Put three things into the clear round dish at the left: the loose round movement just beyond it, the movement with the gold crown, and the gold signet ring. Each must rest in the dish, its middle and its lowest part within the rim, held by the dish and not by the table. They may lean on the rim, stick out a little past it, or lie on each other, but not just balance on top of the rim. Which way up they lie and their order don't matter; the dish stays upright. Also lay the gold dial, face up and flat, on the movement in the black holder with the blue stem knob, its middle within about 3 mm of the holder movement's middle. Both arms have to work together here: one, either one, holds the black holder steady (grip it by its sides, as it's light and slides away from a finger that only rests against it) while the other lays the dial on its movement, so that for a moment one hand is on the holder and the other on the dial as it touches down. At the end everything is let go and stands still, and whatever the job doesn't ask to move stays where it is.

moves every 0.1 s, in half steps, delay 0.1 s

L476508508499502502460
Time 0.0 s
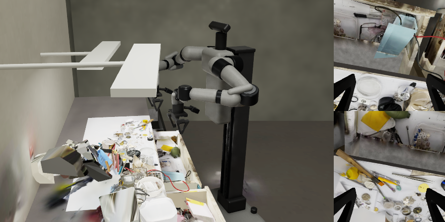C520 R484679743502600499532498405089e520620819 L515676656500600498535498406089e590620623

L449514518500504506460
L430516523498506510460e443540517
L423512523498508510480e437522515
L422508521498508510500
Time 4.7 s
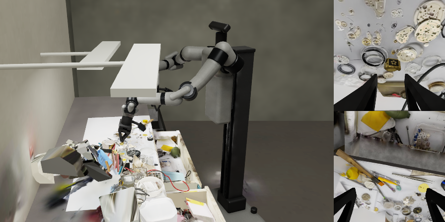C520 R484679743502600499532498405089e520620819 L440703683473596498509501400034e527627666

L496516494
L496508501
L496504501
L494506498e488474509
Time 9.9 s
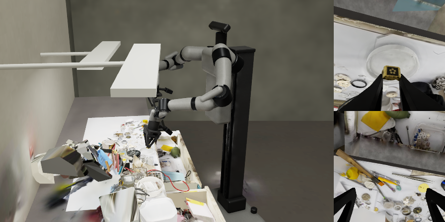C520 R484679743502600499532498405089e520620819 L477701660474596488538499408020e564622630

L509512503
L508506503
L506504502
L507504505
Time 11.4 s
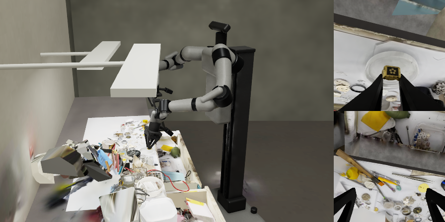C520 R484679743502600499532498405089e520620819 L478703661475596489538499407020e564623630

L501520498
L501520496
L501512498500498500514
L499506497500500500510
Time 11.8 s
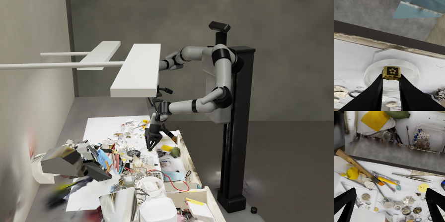C520 R484679743502600499532498405089e520620819 L478706661475596489538500408020e564624630

L497502497498500499509
L498502495
L498500495
L500500494
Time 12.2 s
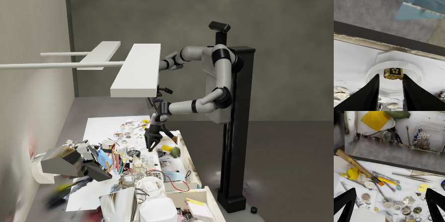C520 R484679743502600499532498405089e520620819 L478706661475596490538500408029e564624631

L499494496
L501488498
L496472501501498498506
L489458507503496497506
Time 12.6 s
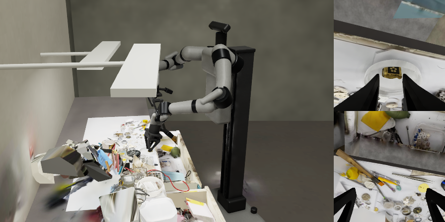C520 R484679743502600499532498405089e520620819 L478705661476596490539500408031e562624631

L463468520505492493500
L440482529506486489500
L439490539508486490500
L441492544508488490500
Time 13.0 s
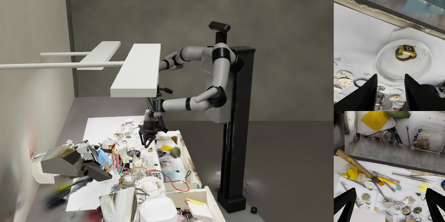C520 R484679743502600499532498405089e520620819 L470702665483598491547500412034e555624636

L436494541509486488500
L436492541510488489500
L434488546510488489500
L440490542508488490500
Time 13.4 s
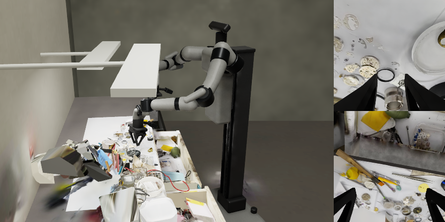C520 R484679743502600499532498405089e520620819 L457702671493600495557500418034e541626647

L447490540507490492500
L460492532507494494500
L468496522502494494500
L472498518502496494500
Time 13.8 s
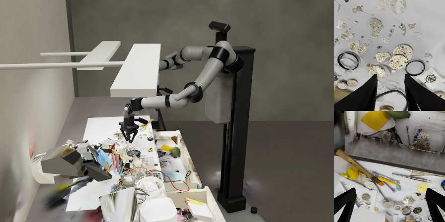C520 R484679743502600499532498405089e520620819 L450702676498600499562500422034e532625657

L477500515501496496500
L479496518503498499500
L484496515
L491500507
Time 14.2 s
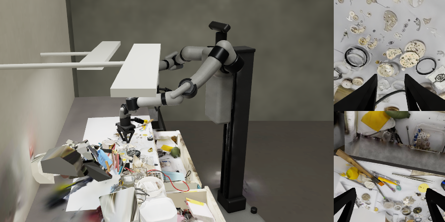C520 R484679743502600499532498405089e520620819 L446702678501600499564499423034e527623663

L494504504
L497506501
L499506504
L499508504
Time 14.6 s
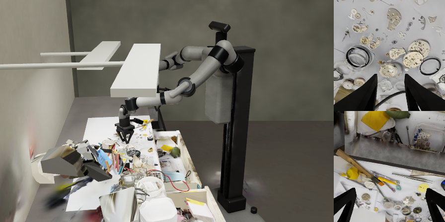C520 R484679743502600499532498405089e520620819 L446703678500600499564499423034e525622665

L499506502
L501504504
hold
hold
